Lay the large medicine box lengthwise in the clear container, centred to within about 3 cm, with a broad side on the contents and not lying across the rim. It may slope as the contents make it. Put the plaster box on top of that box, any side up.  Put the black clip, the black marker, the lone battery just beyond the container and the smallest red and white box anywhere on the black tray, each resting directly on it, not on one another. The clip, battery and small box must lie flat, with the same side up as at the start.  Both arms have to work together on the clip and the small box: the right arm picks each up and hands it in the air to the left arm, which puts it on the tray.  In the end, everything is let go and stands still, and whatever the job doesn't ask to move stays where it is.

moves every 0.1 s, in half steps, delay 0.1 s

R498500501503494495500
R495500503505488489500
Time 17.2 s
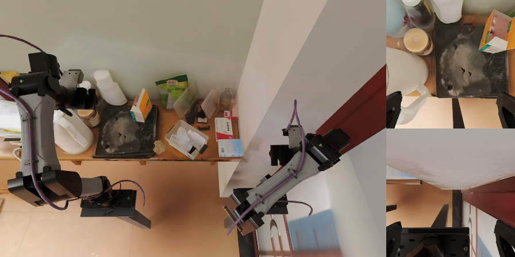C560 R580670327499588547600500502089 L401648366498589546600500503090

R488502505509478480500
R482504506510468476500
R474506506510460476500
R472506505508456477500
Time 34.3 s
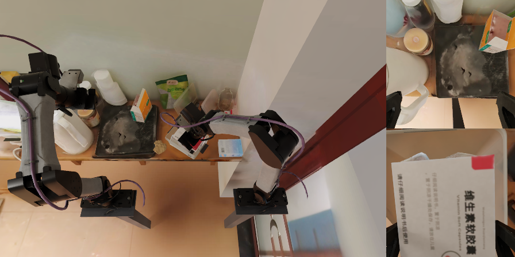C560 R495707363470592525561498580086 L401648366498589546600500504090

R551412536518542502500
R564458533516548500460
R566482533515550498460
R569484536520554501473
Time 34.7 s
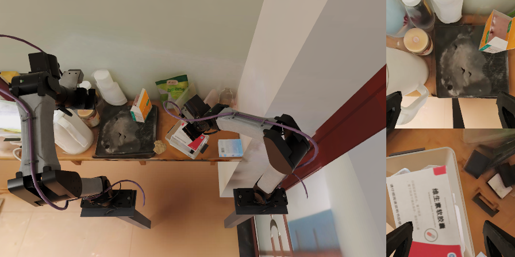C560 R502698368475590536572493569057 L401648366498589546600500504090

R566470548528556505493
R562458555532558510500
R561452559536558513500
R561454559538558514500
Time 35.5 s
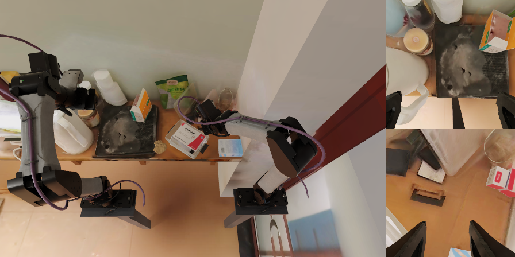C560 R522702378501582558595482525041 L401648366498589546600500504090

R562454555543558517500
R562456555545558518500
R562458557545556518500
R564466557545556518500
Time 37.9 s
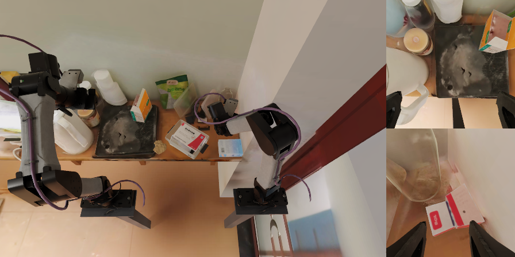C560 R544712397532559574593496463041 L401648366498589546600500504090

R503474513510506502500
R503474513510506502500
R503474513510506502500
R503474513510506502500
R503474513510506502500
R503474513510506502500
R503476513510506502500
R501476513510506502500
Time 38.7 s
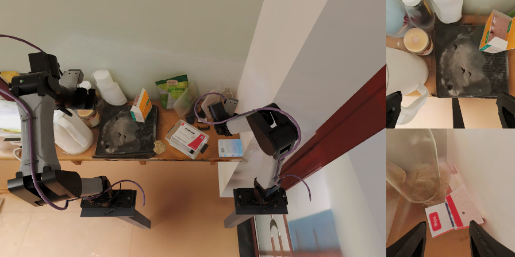C560 R545712397532559574593496463041 L401648366498589546600500504090

R497478512508504502500
R498480510507504504500
R496482509507502504500
R496484507505502503500
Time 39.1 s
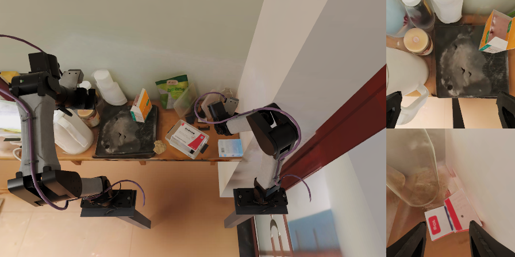C560 R545711398533558574592496462041 L401648366498589546600500504090

R496484507505502503500
R496484507505502503500
R496484507505502503500
R496484507505502503500
R497486505505502503500
R497488503
R498490501
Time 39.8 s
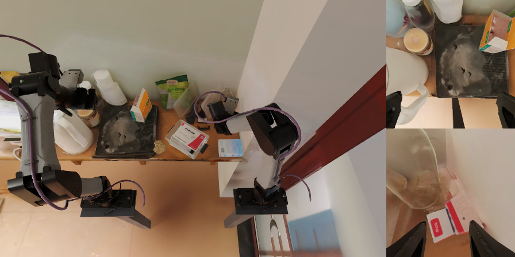C560 R545710399533557575592498461041 L401648366498589546600500504090

R498490501
R498492501
R498492501
R498492501
R498492501
R498492501
R498492501
R498492501
R498494501
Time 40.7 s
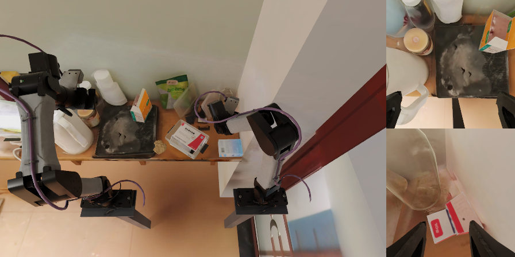C560 R545709399533557575592498460041 L401648366498589546600500504090

hold
hold
hold
R497514512500500500465
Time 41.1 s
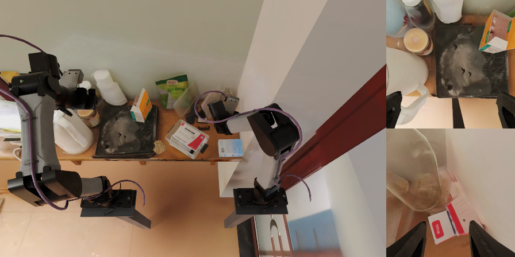C560 R545709399533556575592499460041 L401648366498589546600500504090

R495528521498500500465
R493540527498500500483
R498554524
R503552513495498497500
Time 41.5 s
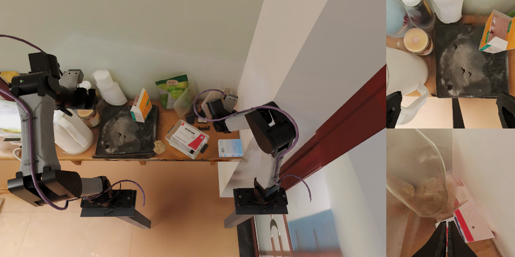C560 R543710402533555576592501460001 L401648366498589546600500504090

R501544511
R499538512
R498538510
R498540508495496497500
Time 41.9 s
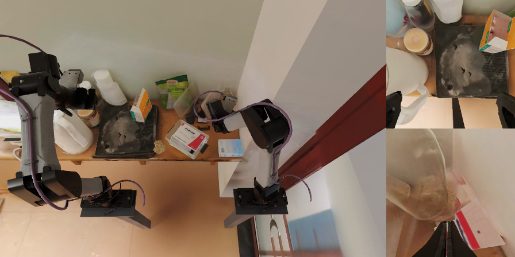C560 R544714404534555576591501459001 L401648366498589546600500504090

R498540508495496497500
R499536506495496497500
R501534502495496497500
R502532500493496496500
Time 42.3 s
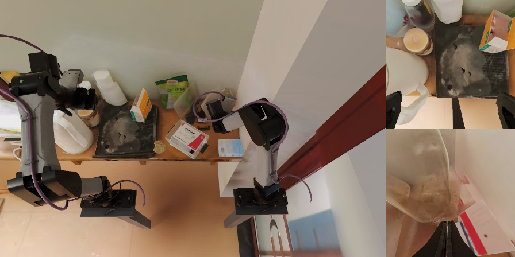C560 R543716405534555577591501459001 L401648366498589546600500504090

R502532499493496496500
R501536496493496496500
R501534496493496496500
R501534496491496496500
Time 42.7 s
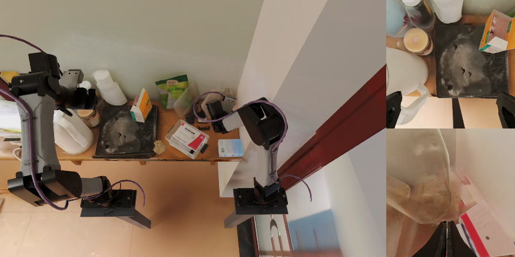C560 R543716406534554577591502459001 L401648366498589546600500504090

R501532494491496496500
R501532494491496496500
R503532495491496496500
R501532494491496496500
R501532494491496496500
R501532494491496496500
R501532494491496496500
R501532494491496496500
R501526494493496496500
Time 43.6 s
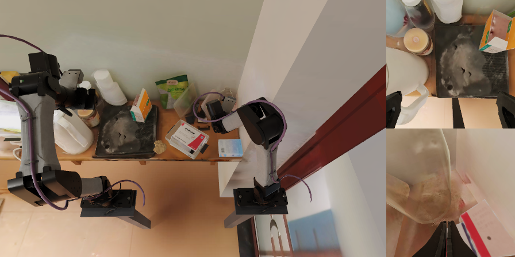C560 R543717406534555577591501459001 L401648366498589546600500504090

R501518496494496499500
R501516494494498499500
R502518492494498499500
R502518492494498499500
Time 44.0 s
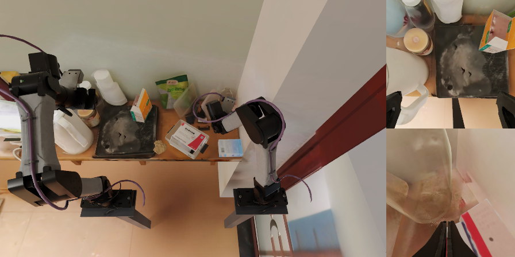C560 R543718406534554577591500459001 L401648366498589546600500504090

R502518492494498499500
R502518492494498499500
R502518492492498498500
R502518492492498498500
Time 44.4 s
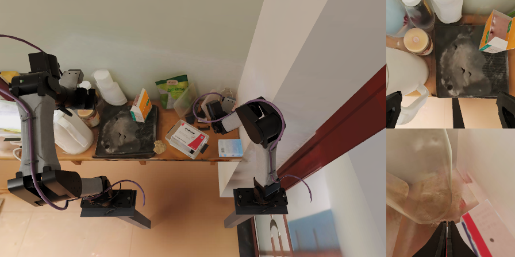C560 R543718407534554577591500459001 L401648366498589546600500504090

R502518490492498498500
R502518490492498498500
R502518490492498498500
R496514484492498498500
R486512480492498498500
R484512473492498498500
R486512467492500498500
R481512462494498500500
R480512458494498500500
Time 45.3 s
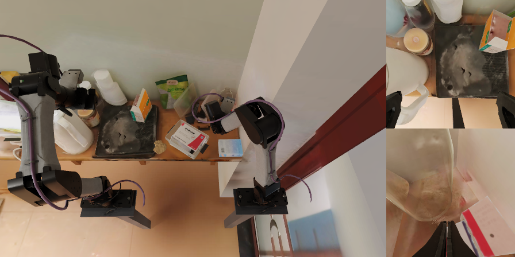C560 R542718406535554577591499459001 L401648366498589546600500504090

R483512454494498500500
R485512453491498502500
R495500464491498502500
R502488476491498502500
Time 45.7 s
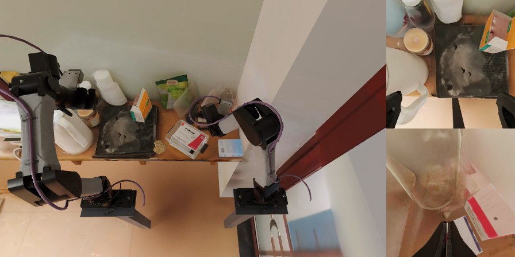C560 R539718403535553577591500459001 L401648366498589546600500504090

R505470481492498500500
R502452482
R500450477496494501540
R498454475497488503540
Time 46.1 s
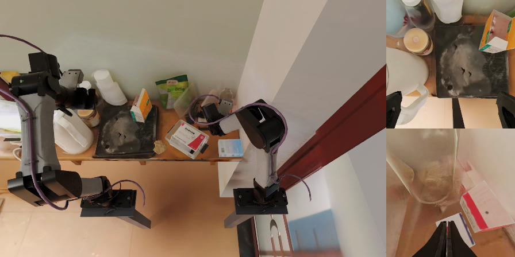C560 R540715401534556575592497460010 L401648366498589546600500504090

R499462465496478501525
R502470451494468499500
R499472448494460499500
R493468455500458500500
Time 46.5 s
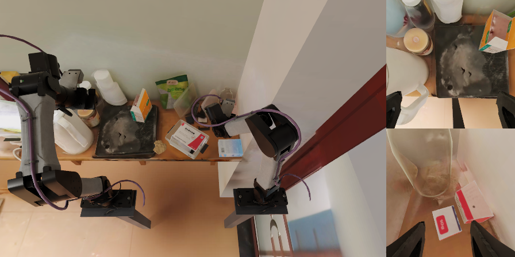C560 R541711395527559576595496470043 L401648366498589546600500504090

R486470474503466503500
R488484482506468501500
R489496487508468500500
R493498488506474501500
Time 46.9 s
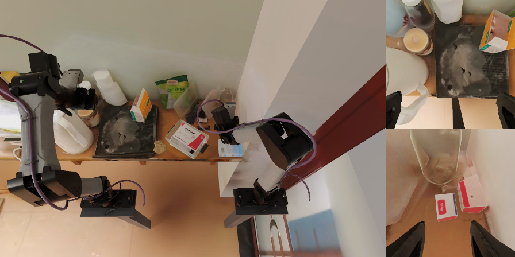C560 R540709389514560579599494486043 L401648366498589546600500504090

R490492499507482504500
R486482513511490507500
R488486515511494507500
R493498513509496504500
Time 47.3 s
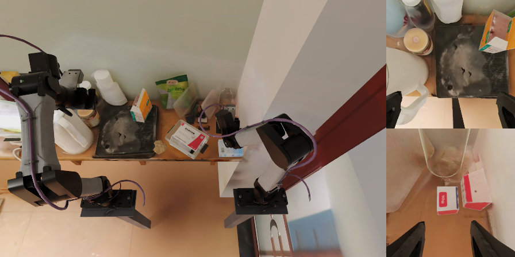C560 R540711389509560580600494494043 L401648366498589546600500504090

R496508509505498503500
R496508507
R497500505505498503500
R497494503505498503500
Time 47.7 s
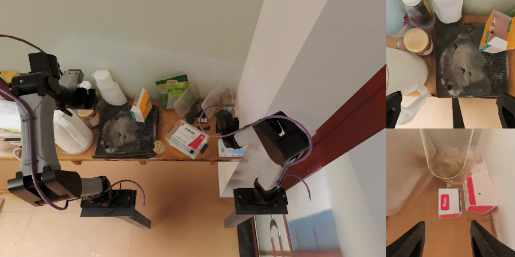C560 R540713390508559580600494494043 L401648366498589546600500504090

R497492503505498503500
R498494500
R498496500
R498496500
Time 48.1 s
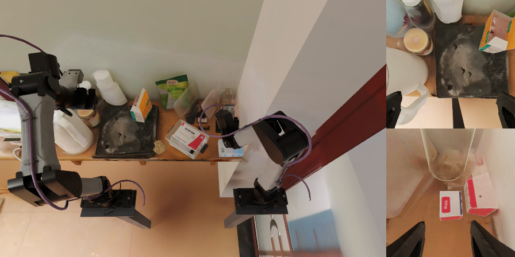C560 R539713390508558581600494495043 L401648366498589546600500504090

hold
hold
hold
hold
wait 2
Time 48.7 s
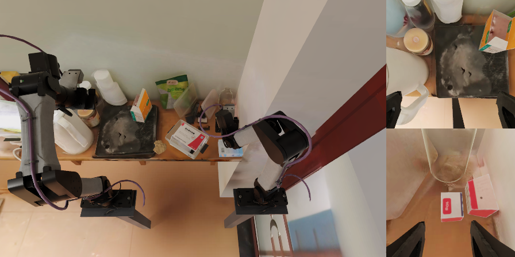C560 R539712391507558581600495495043 L401648366498589546600500504090

hold
hold
hold
hold
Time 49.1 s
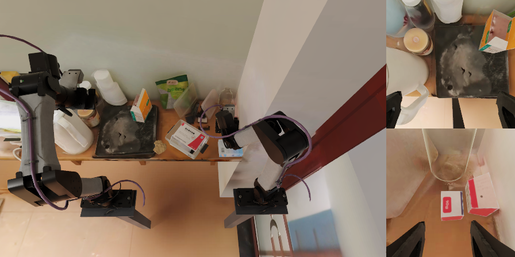C560 R539712390506558581600496495043 L401648366498589546600500504090

R502512509500504500500
R504526517500506502500
R504538524500506502500
R503536528
R495516530505502503500
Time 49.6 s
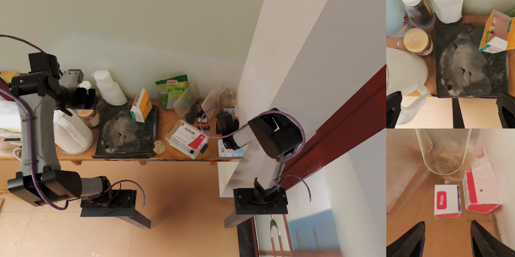C560 R541718391509560580600494494043 L401648366498589546600500504090

R490504532509502504500
R488502530507500504500
R491506527505500503500
R494508523
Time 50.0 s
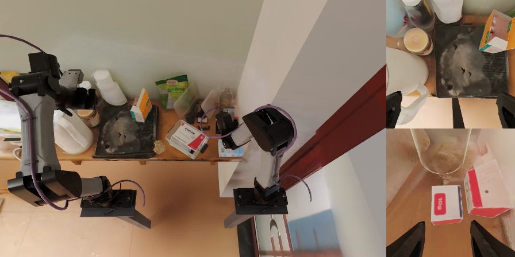C560 R541721393509559580600495493043 L401648366498589546600500504090

R494508523
R497508520
R500508516502502500493
R503510513502502500493
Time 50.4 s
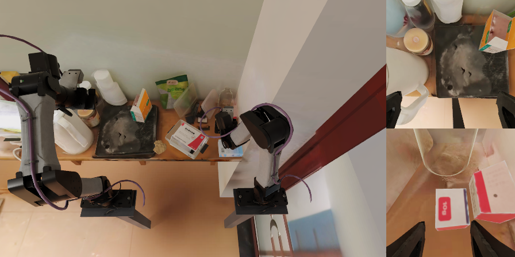C560 R540722395507558581600496494042 L401648366498589546600500504090

R503510513502502500495
R500500500500500500500
R500500500
R500490500
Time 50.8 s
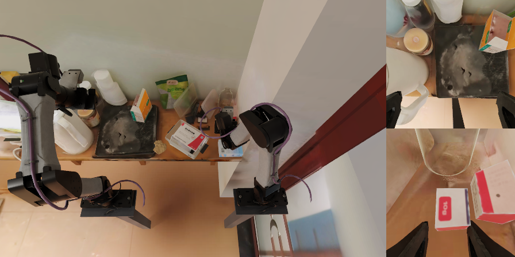C560 R540723395507558581600496494037 L401648366498589546600500504090

R500490500
R500492500
R500496500
R500498502
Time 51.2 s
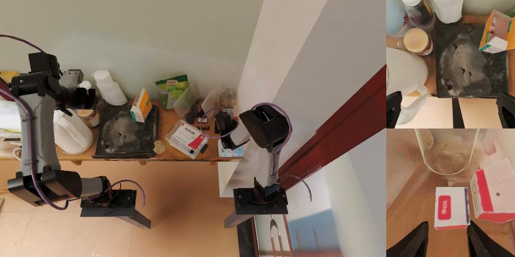C560 R540723395507558581600496494037 L401648366498589546600500504090

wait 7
R500496506
R502496509
R503494513
R502494517
R504494517
R504494517
R507498514
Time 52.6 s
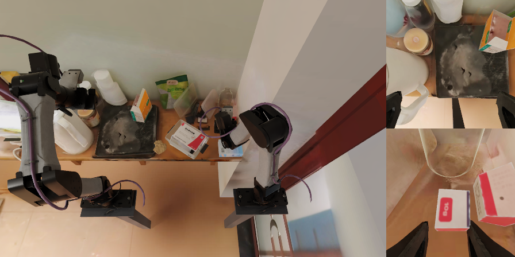C560 R539722395506558581600496495037 L401648366498589546600500504090

R509498513
R510500511
R510500511
R510500511500504500463
R510500511500504500463
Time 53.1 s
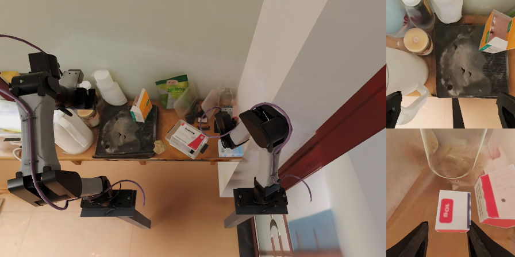C560 R539722396506558581600496496029 L401648366498589546600500504090

R510500511500504500479
R510500511500504500479
R510500511500504500479
R510500511
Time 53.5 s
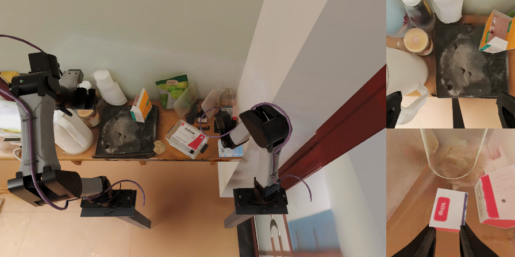C560 R538722396505558581600496496022 L401648366498589546600500504090

R511502507
R514506503
R514506502
R514506502
R514506502
R514506502
R514506502
R514506502
R512506503
R506504501498502500520
R500502500498502500520
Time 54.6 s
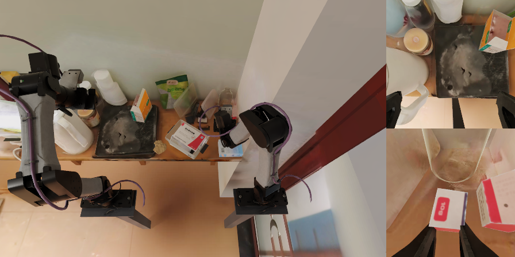C560 R538722397505557582600497496022 L401648366498589546600500504090

R502502500498504500518
hold
R503502505
R503502511
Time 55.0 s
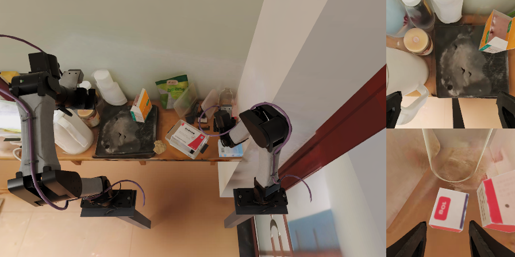C560 R538722397506558581600496496040 L401648366498589546600500504090

R504500516
R500500500500500500500
R500500500
R501504494
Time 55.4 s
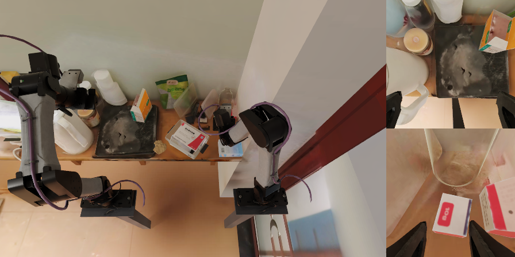C560 R537721398505558582600497496040 L401648366498589546600500504090

R502504484
R501502488
R501502496
R500500500
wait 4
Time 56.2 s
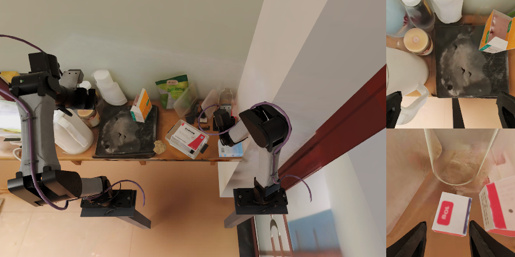C560 R537721398505558581600496496040 L401648366498589546600500504090

hold
R500498502501506502500
R501500504500514502500
R503502505500522502500
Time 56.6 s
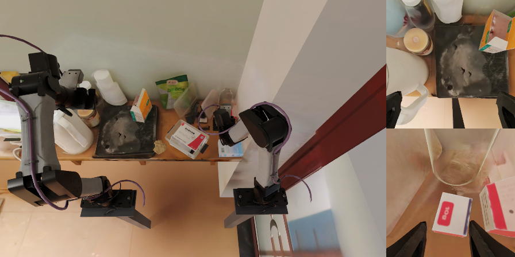C560 R537721398506558581600496495040 L401648366498589546600500504090

R505504503497526503500
R503510495495526503500
R502516486494524500500
R498518483494520500500
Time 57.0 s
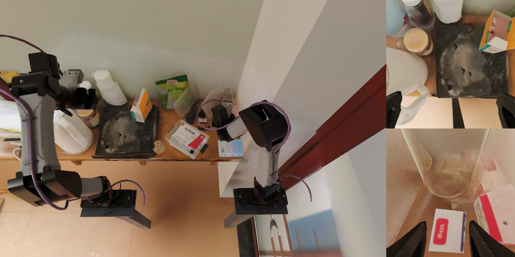C560 R539720402514558580599499484040 L401648366498589546600500504090

R494518482494516499500
R488516481496510499500
R484512482496508499500
R480510481
